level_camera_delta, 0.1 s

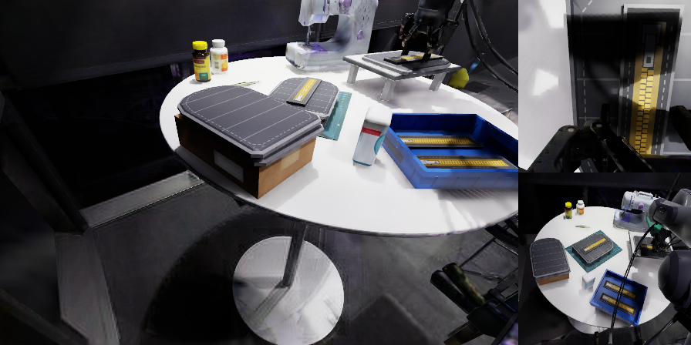R 441 174 745, 0 100 -1, -43 1 90, 62. Camera 273, 2 63 78, 100 -4 0

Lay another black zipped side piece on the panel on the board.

R492498517500500500499
